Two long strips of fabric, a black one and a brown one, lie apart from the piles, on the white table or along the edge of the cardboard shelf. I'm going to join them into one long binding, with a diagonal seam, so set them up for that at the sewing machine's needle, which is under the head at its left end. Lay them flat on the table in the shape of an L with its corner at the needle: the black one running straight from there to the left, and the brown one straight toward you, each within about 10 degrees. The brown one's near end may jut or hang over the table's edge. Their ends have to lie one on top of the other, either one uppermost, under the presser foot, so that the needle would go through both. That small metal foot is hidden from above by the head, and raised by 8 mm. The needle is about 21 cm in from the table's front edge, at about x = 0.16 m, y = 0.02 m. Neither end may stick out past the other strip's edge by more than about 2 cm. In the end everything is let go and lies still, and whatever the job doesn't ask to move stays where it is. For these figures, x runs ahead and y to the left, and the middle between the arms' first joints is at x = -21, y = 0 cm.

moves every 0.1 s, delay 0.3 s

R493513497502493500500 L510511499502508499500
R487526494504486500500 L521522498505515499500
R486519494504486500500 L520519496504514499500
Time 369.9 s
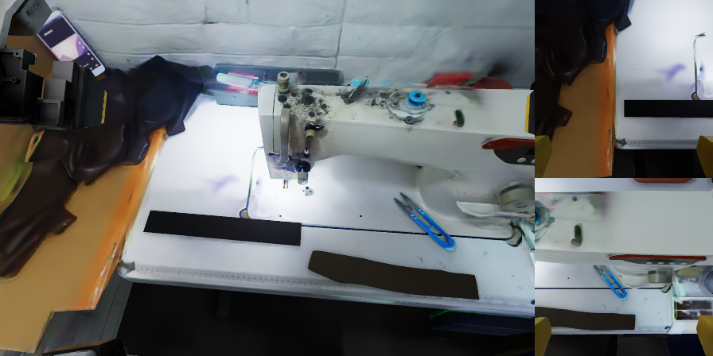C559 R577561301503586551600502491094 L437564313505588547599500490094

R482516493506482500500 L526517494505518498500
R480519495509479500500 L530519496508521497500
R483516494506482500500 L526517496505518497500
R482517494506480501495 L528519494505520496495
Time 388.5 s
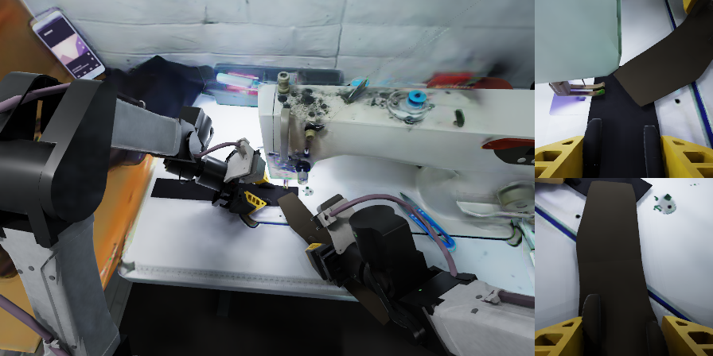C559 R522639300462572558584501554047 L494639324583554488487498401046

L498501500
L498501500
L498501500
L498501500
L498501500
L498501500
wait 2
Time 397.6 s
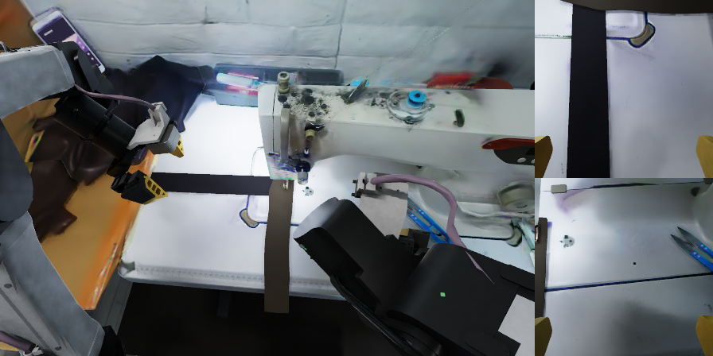C559 R532612293512574566598500482093 L452619325562577484488489401093

L505495502502499496500
L503498501
hold
hold
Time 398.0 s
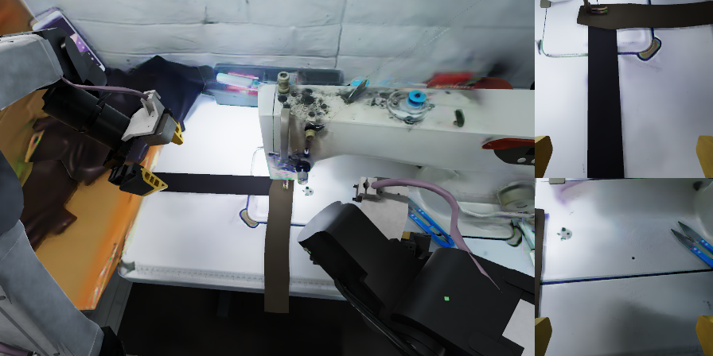C559 R532613292512576564599499483093 L454613326565575490487498401093

hold
L499502499
L500502499
L500502498
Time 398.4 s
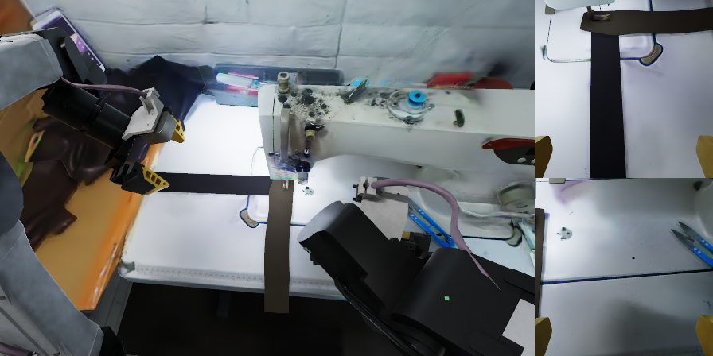C559 R532613292512576564599499483093 L455612327566574490487499401093

L500502498
L500502499
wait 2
L509511504499499503495
L519522509500499506495
L525527509498498507494
L526528504496499507494
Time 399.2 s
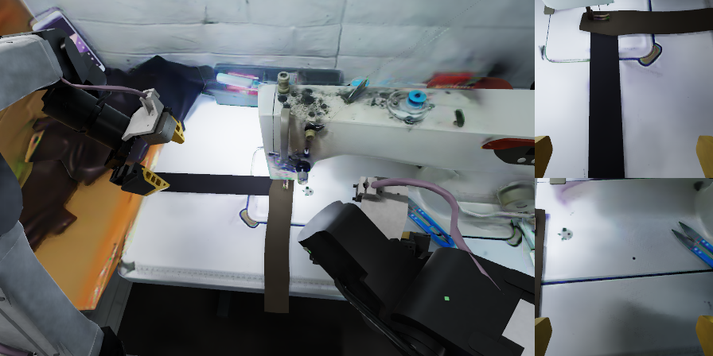C559 R532613292511576565599499483093 L455613327566574491488499401092

L520527503495498507494
L514526502494497506494
L511523500494498505495
L508524498494498504500
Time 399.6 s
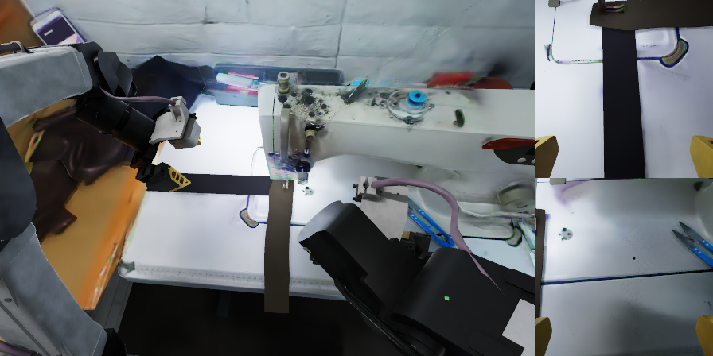C559 R532613292511576565599499483093 L461619331563578495488503401085

L506526497494499504500
L505526496494500503500
L504525496494501503500
L504525496494501503500
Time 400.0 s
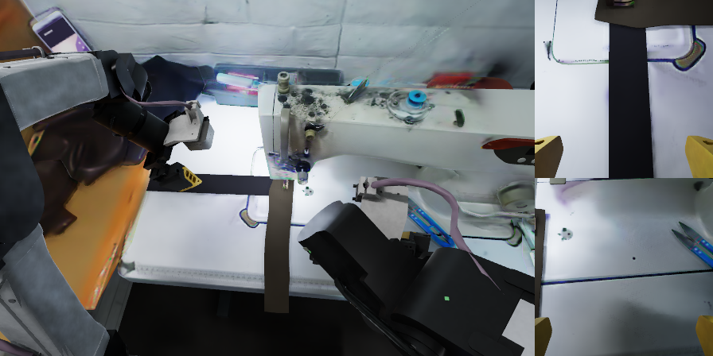C559 R532613292511576565599499483093 L464623333560580497491503400079

L504522496494501502500
L504522495495501502500
L503523495495501502500
L503522494495501502500
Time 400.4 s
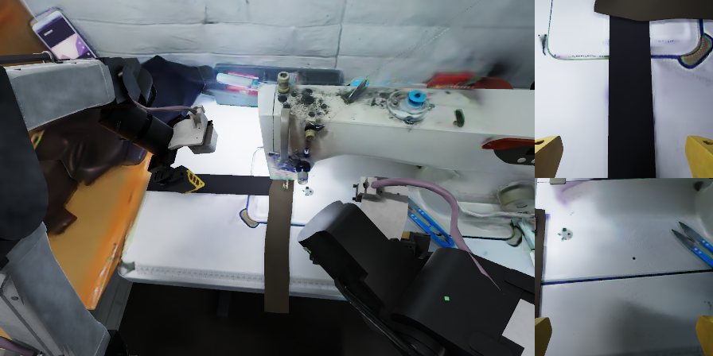C559 R532613292511576565599499483093 L465626333558581498492503400079

L503519495495502502500
L503517495495502502500
L504516496495502502500
L504516496495502502500
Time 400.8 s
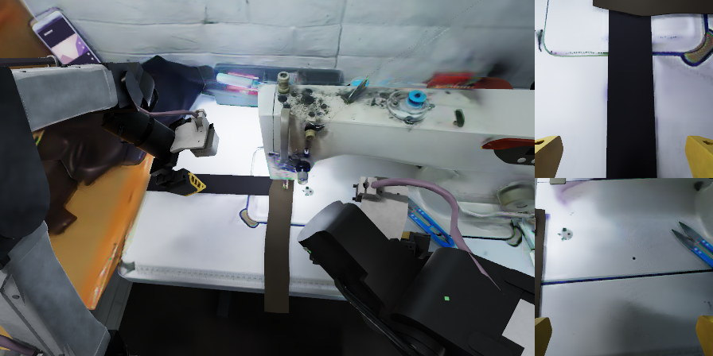C559 R532613292511576565599499483093 L465628333558581498493503400079

L504516496495502501500
L502512497496501501500
L500505499
hold
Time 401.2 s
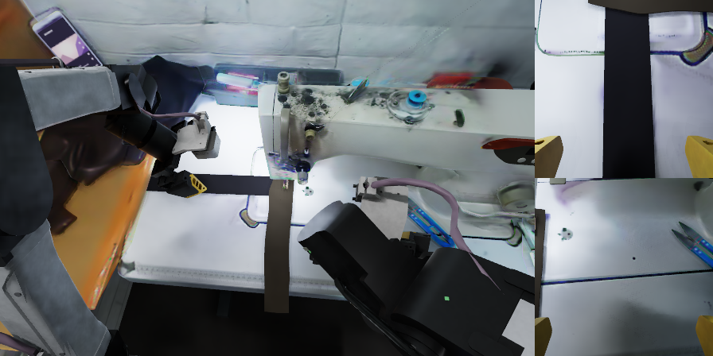C559 R532613292511576565599499483093 L466630332558582496492500400079

hold
hold
L501506501
L501512501
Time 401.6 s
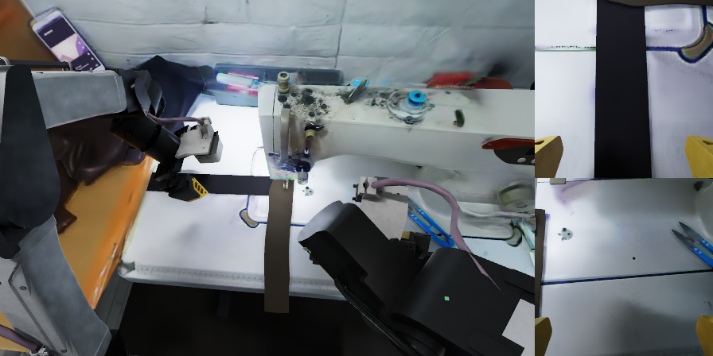C559 R532613292511576565599499483093 L466633332557582493491498400079

L500512500
L500513497
L500512496
L500513495
L500510495
L500510495498500500495
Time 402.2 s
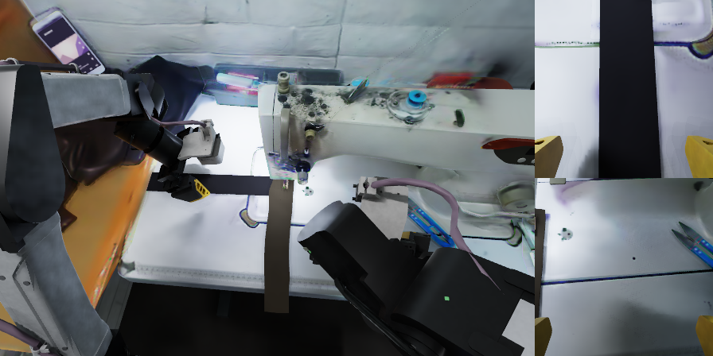C559 R532613292511575565599499483093 L466636333557582494491499400079

L500510496499500500495
L500510496
L500509495
L500509495
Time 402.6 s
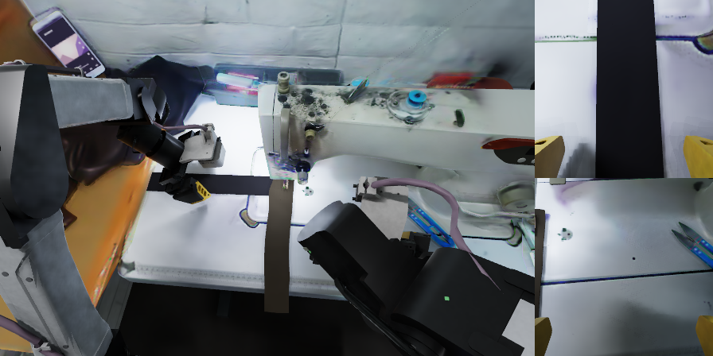C559 R532613292511575565599499483093 L466638333557582494491499400077

L500507495
L500506495
L500504495499500500495
L500504495499500500495
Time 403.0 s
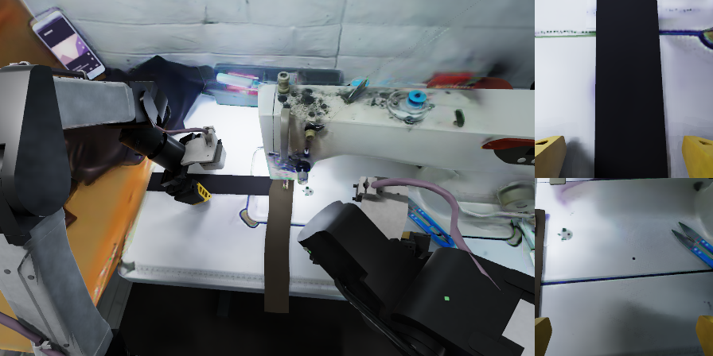C559 R532613292511575565599499483093 L466640333557582494491499400075

L500504495499500500494
L500503496499500500494
L500503495498500500494
L499503496499500500494
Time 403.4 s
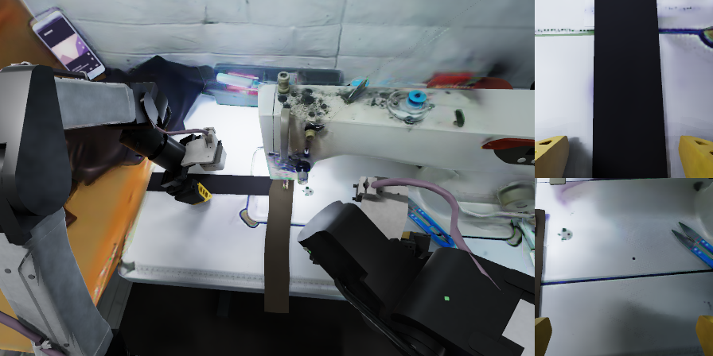C559 R532613292511575565599499483093 L466640333557582494491499400069

L499503496499500501494
L498503496499500501494
L498503496499500501494
L497503497499500502494
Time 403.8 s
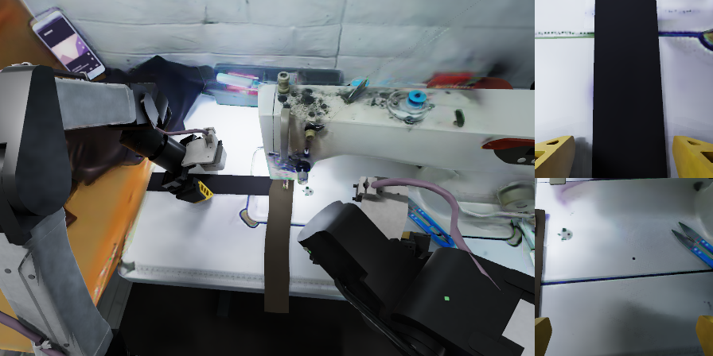C559 R532613292511575565599499483093 L466640333558581494491499400061

L497503497499500502494
L496503497499500502494
L496503497499500502494
L497503498499500502494
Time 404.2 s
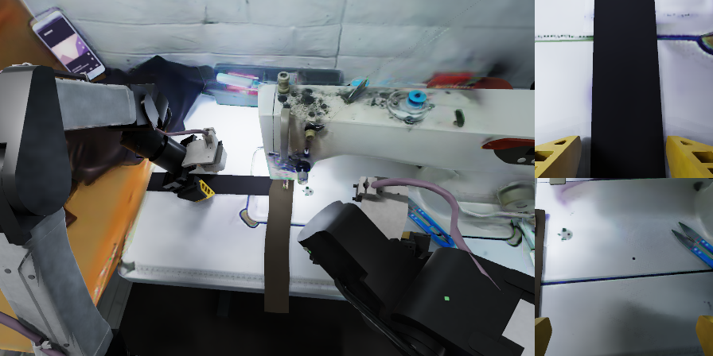C559 R532613292511575565599499483093 L467640332559581494491499400054

L497503498499500502494
L497503498499500502494
L497503498499500502495
L497503498499500502495
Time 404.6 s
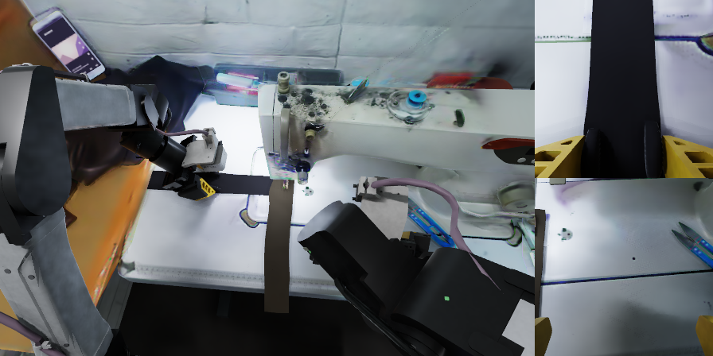C559 R532613292511575565599499483093 L467640332559581494491499400047

L497503498499500502507
L497503498
L497503498
L497503498
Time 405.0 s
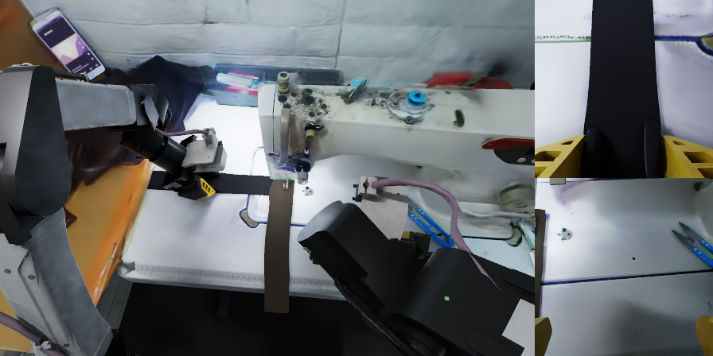C559 R532613292511575565599499483093 L467640332559580494491499400046

L497502499
L497502499
L497503499
L497503499
L497502499
L497502498
L497502499
L497502499
L497502499
L499500500
L501497501500500500500
L503497504
L506498506
L507498507
L508498509
L510498510
L509498510
L507499508
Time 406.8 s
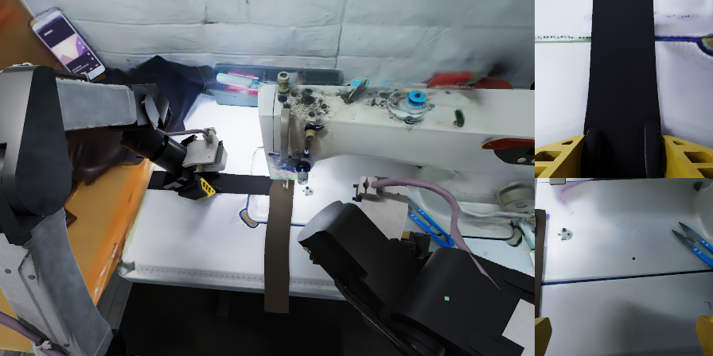C559 R532613292511575565599499483093 L467640332558581494491499400046

L506499508
L506499507
L506499507
L506499507
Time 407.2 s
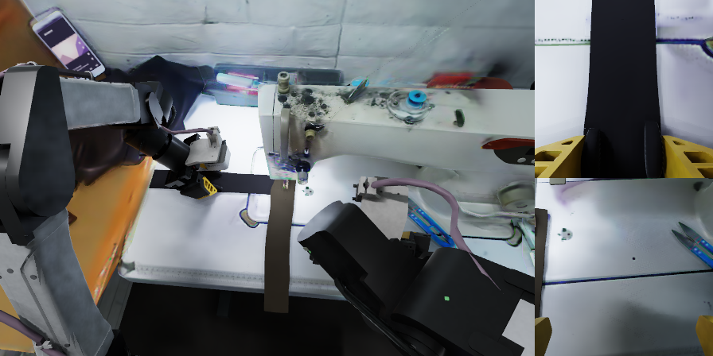C559 R532613292511575565599499483093 L468640333557582494491499400046

L505499506
L504499504
L503499502
L502499501
L502499501
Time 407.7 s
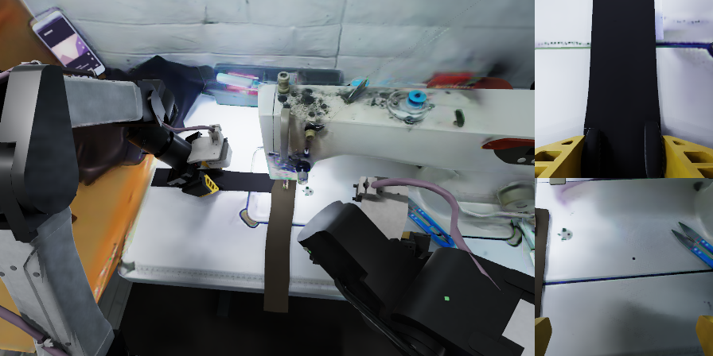C559 R532613292511575565599499483093 L469640334557582494491498400046

L502499501
hold
hold
hold
L501499501500501499540
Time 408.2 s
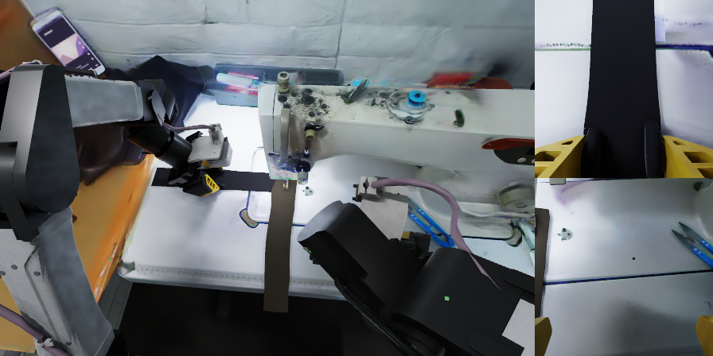C559 R532613292511575565599499483093 L469640334558581493491498400046

L501499501500501499540
L500499501501501500524
L498499500501500501505
L497499500
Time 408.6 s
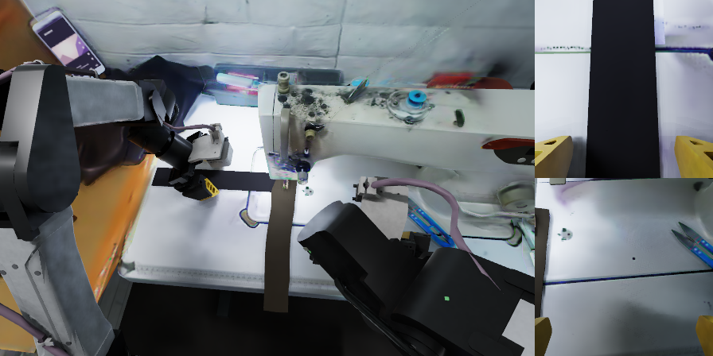C559 R532613292511575565599499483093 L470640334559581493491498400075

L497500500
L497500500
L497500500
L497493500
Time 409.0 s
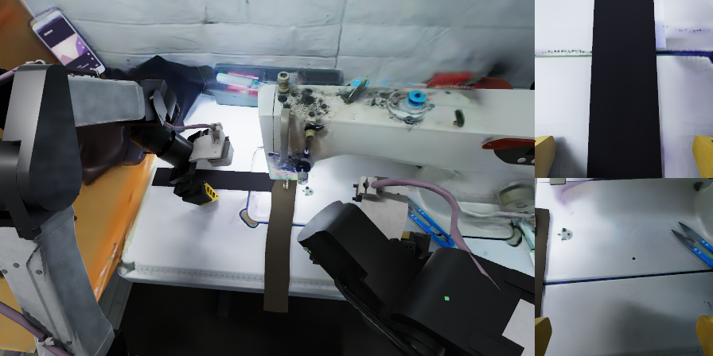C559 R532613292511575565599499483093 L470640335559580493491498400088

L497486500
L493475500501500501505
L490464502502500501505
L483450500504500498500
L476437502508500496500
L468429500511500493500
L466429496513500491500
L473441496512501491500
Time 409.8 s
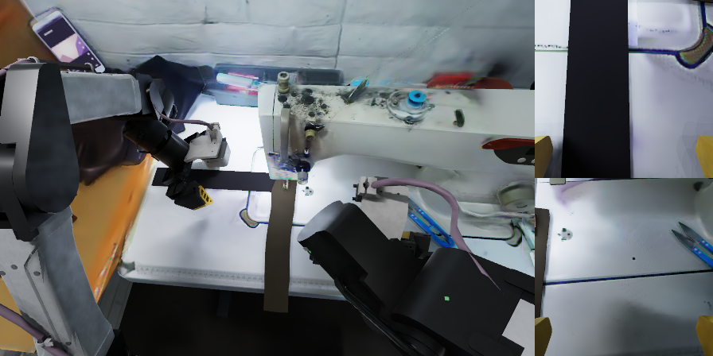C559 R532613292511575565599499483093 L467635330556581485491488401093

L482452498512501492500
L493464504512502493500
L499471506511501494500
L501473508510500494500
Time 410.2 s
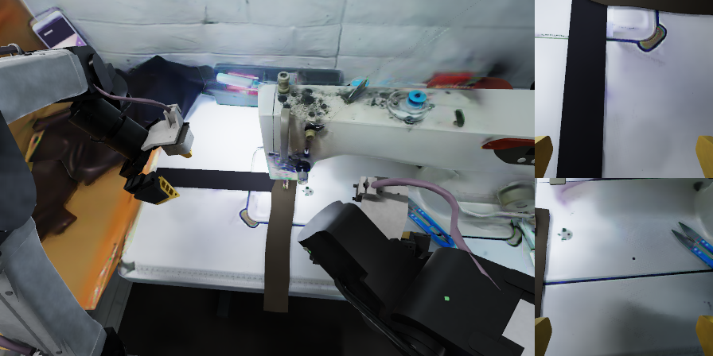C559 R532613292511575565599499483093 L456621325559579486492489401093

L502474507509499494500
L502474507509498494500
L501474507508498494500
L501478506507498495500
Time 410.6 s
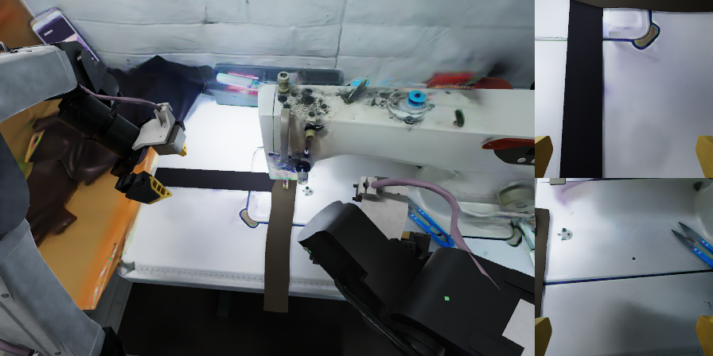C559 R532613292511575565599499483093 L454619325560579486489491401093

L502486505505499497500
L502495501
hold
hold
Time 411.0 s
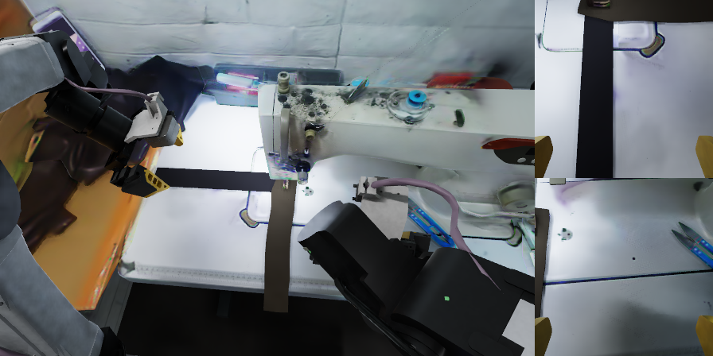C559 R532613292511575565599499483093 L454613326563577492490498401093

hold
hold
hold
hold
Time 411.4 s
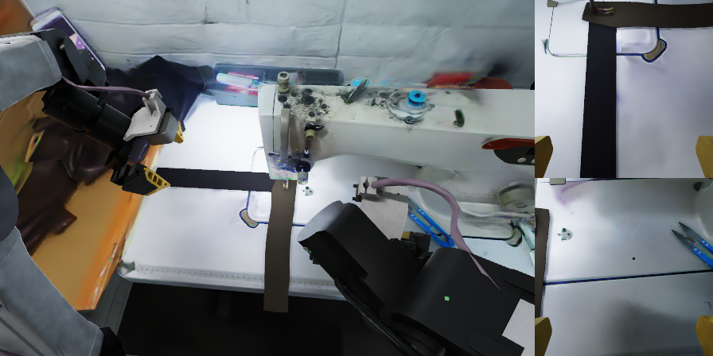C559 R532613292511575565599499483093 L455613327564577493490499400093

hold
hold
hold
hold
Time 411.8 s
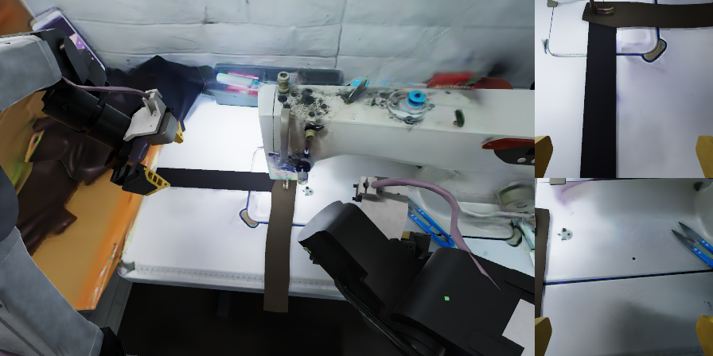C559 R532613292511575565599499483093 L455613327564577493490499400093

hold
hold
hold
hold
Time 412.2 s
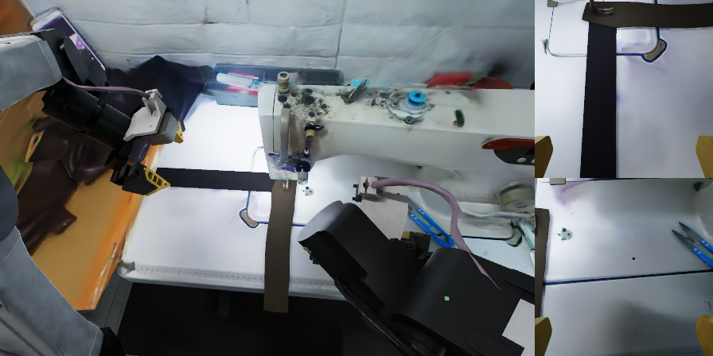C559 R532613292511575565599499483093 L455613327564577493490499400093

done
